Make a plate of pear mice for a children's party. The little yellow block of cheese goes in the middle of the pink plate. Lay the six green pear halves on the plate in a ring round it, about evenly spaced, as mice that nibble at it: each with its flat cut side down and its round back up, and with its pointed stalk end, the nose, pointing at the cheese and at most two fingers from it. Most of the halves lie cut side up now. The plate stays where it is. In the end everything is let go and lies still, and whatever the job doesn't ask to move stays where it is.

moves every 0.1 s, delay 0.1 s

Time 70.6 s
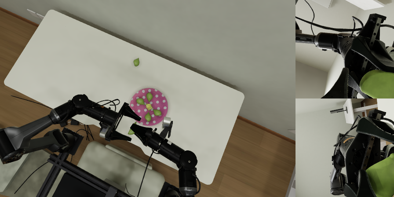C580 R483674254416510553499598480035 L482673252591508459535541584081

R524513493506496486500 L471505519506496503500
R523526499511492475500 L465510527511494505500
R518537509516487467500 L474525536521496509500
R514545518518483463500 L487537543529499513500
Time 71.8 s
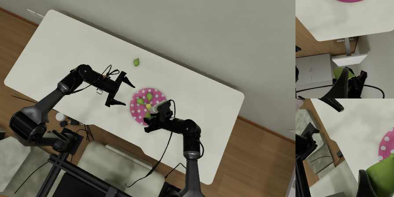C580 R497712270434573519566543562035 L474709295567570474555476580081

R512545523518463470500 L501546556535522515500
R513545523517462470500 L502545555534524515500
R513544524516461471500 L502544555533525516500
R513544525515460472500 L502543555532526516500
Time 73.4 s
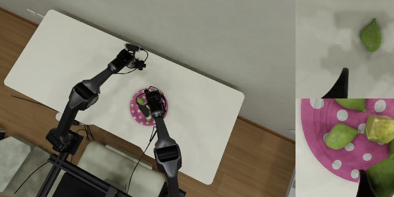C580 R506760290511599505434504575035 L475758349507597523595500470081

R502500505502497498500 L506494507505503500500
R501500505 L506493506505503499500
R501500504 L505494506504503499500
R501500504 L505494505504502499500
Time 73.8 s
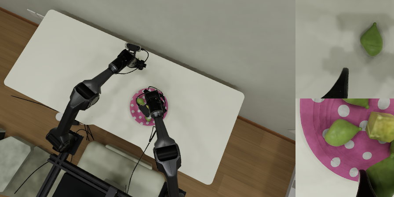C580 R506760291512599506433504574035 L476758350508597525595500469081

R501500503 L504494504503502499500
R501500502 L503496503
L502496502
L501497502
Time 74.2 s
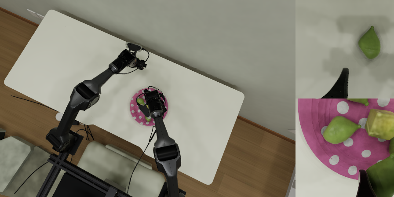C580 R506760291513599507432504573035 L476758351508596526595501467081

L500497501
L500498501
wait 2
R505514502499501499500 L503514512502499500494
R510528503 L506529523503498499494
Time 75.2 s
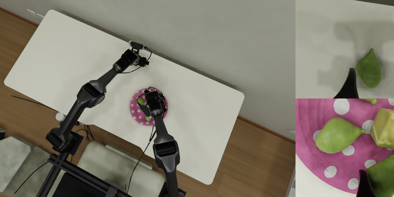C580 R507771293513599507431504573035 L480769359511594531595500467062

R505512497 L495516501498499502500
R505506497 L495510499
R505503497 L495508498497499501500
R505503497 L495508498497499501500
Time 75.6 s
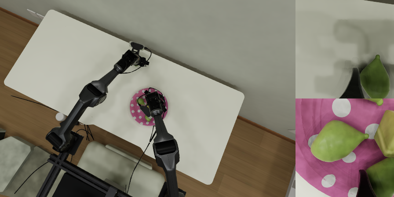C580 R507774293513599507431504572035 L480771360511594532595500468059

R505503497 L495508498497499502500
R505503497 L494508497497499502500
R504503497 L495508497498499502500
R503502497 L497505498
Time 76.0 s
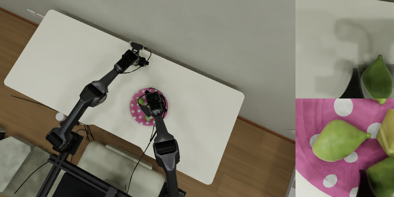C580 R508774292513599506432504573035 L479772360509595530595501468059

R501501498 L498502499
hold
hold
L502496502
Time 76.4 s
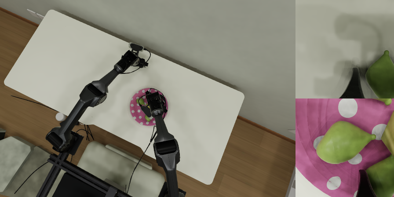C580 R509775292513599506432505573035 L478774359508595529595502468059

L502496502
L502496502
L502496502
L501498501
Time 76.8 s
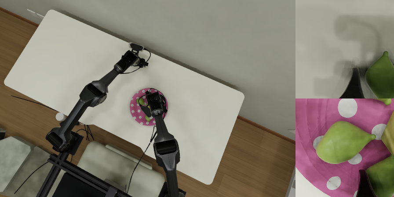C580 R509775292513599506432505573035 L479773359509595529595501468059

L501498501
L501498500
hold
hold
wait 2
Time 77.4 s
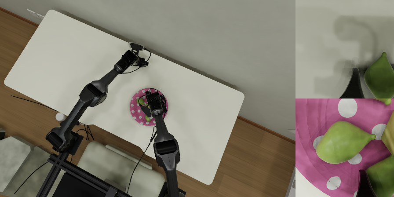C580 R509775292513599506432505573035 L479773359509595530595501468059

hold
R500499500499499500514 L500501500499500500494
R500499500499499500511 L500501499499500500494
R500499501500500500506 L499502499499500500488
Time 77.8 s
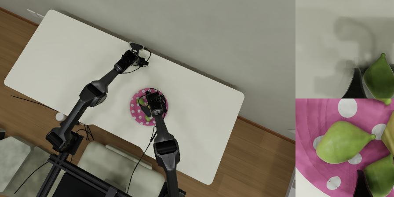C580 R509775292513599506432505573046 L480771360510595531595500468053

L498505497498500501488
R499493501 L498505498499500501488
R499486501 L498503498499500500488
R499475500 L499503499499500500488
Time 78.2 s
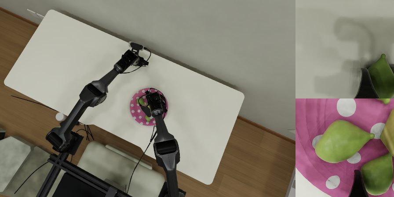C580 R509774292513599506432505573046 L479772359509595530595501468035

R499465499500500499500 L500501500500500500488
R502456491499503500500 L499488499500500500488
R506452484498506501500 L498476498500500500488
R512459470498512503500 L497459486498502502494
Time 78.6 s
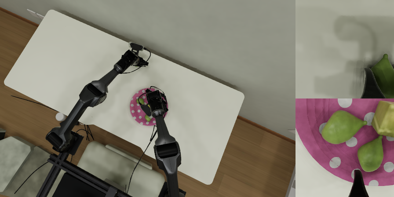C580 R509761292514599507433504575046 L479771359508595529595501468031

R517468459497517504500 L498444476497505502494
R522478452497521506500 L502452458497509503494
R523482453499523507500 L506466444496513503504
R522484454501525507500 L508481432497516503500
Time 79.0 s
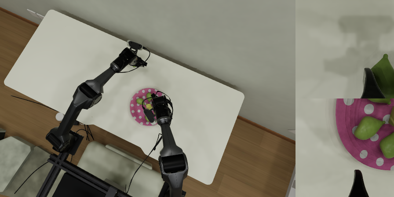C580 R517750275510599501452504588046 L477755345506597523591504460031

R522484454502526507500 L510489427498518501500
R520485456503526507500 L511489423500520499500
R519486459504525507500 L512488421502522496500
R517488464505523506500 L512489419503523494500
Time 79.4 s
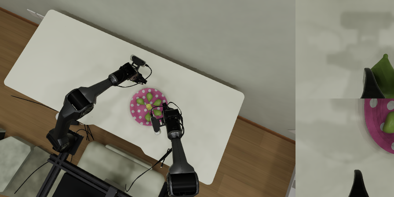C580 R525745261505600502478499598046 L479753318510598519580503440031

R515489468505522506500 L512490419504524493500
R512491473504519505500 L511497423503523494500
R510493477504516504500 L510503427502522495500
R507494482503513503500 L508509439501519498500
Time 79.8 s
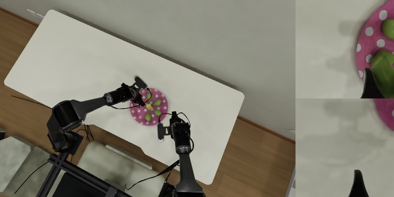C580 R530741253502600505496495600046 L481752295518597516565501424031

R506496486503511503500 L506512449500517499500
R503498491502508502500 L505511463500513500500
R501499495501505502500 L504509473500510499500
R499500498501503502500 L504504485501506499500
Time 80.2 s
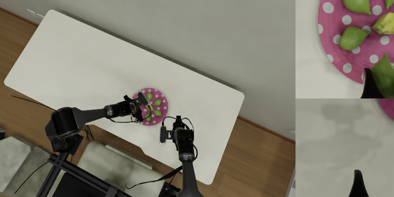C580 R531740250501600508504492600046 L481757280520597512552500415031

L503501492501503499500
L502500497
R499500498 L502500498
L502500498
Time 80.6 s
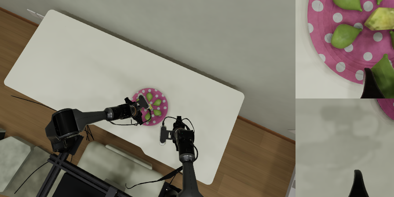C580 R531740250500600508506492600046 L482757279520597512550500414031

L502500499
hold
hold
hold
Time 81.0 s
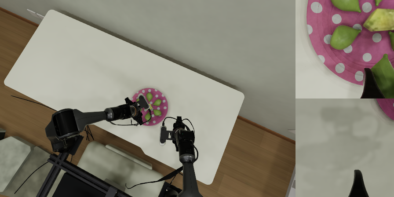C580 R531740250499600508506492599046 L482757279521597512550500413031

hold
L506513502
L512526505
L511532505
L508532505
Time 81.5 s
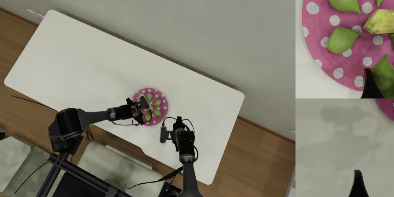C580 R531740250499600508506492599046 L484763279520597512549501413031

L505524505
L504518505
L503510504
L502504504
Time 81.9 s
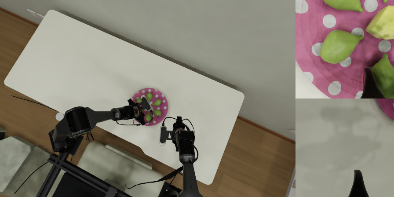C580 R531740250499600508506492599046 L485770279520597512549501413031

L501502504
L501501504
L501501504
L501501504
L501501503
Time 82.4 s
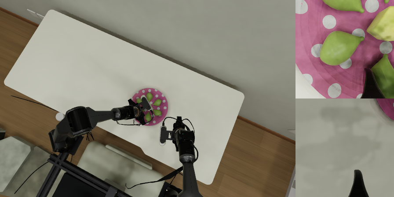C580 R531740250499600508506492599046 L485770280521597512550501413031

L501501502
hold
hold
hold
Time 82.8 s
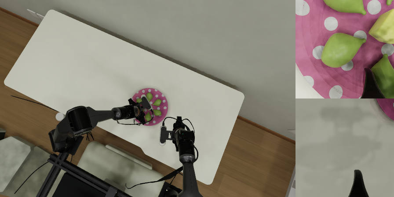C580 R531740250499600508506492599046 L485770280521597513550501413031

L499500500499500500514
L499500500499500500512
L500500500500500500506
hold
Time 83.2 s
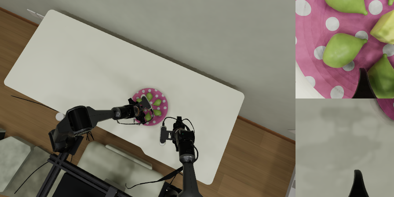C580 R531740250499600508506492599046 L485770281521597512550500413043

L500487499
L499475498
L491455501499498501500
L484438503498495502500
L463440512495487503500
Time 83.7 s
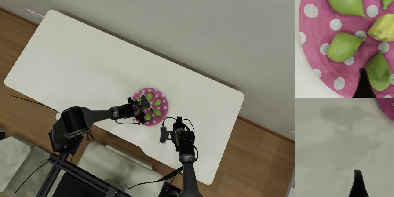C580 R531740250499600508506492599046 L482756282520597512553500415043

L444449521493479504500
L432462526492474504500
L428471525491472504500
L437477520492474502500
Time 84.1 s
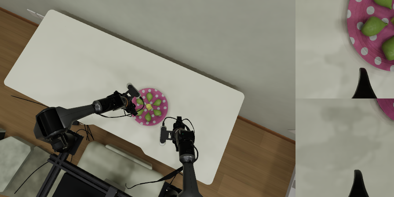C580 R531740250499600508506492599046 L465744291515598511572497431043

L446480515493476501500
L460485510494481500500
L468489506495485500500
L481494501497492501500
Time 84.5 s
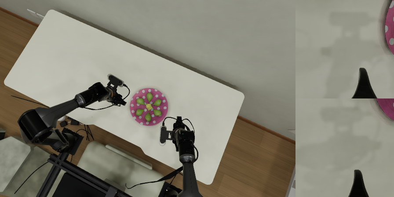C580 R531740250499600508506492599046 L451738297513599509586493450043

L489497497498496501500
L494499496
L495499496
L495499496
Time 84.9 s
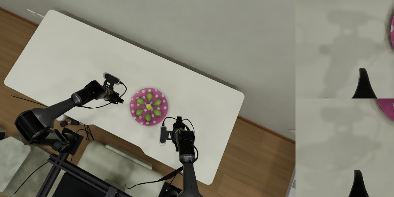C580 R531740250499600508506492599046 L449737297512599508588493452043

L495499496
L496499496
L498500497
hold
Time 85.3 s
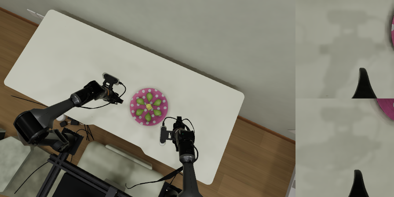C580 R531740250499600508506492599046 L449737296512599508588493453043

hold
hold
hold
hold
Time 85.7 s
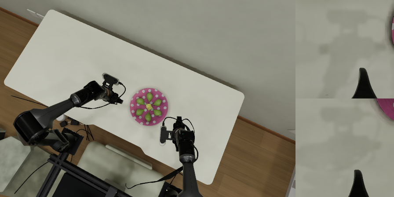C580 R531740250499600508506492599046 L448737296512599508588493453043

hold
hold
hold
hold
